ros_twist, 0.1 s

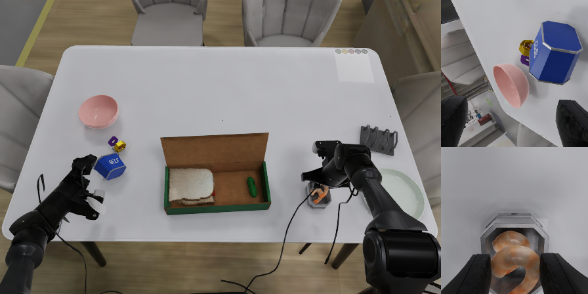R 334 -310 70, 10 0 -100, 0 -100 0, 35. L 341 336 158, 84 -15 -52, -41 44 -80, 67. Camera -3 -5 896, 49 -1 -87, -1 -100 1

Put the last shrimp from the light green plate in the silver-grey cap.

right_twist: {linear: {x: -0.003, y: 0.000, z: -0.033}, angular: {x: 0.00, y: 0.00, z: 0.00}}
right_gripper: {position: 0.032}
left_twist: {linear: {x: 0.000, y: 0.000, z: 0.000}, angular: {x: 0.00, y: 0.00, z: 0.00}}
left_gripper: {position: 0.068}
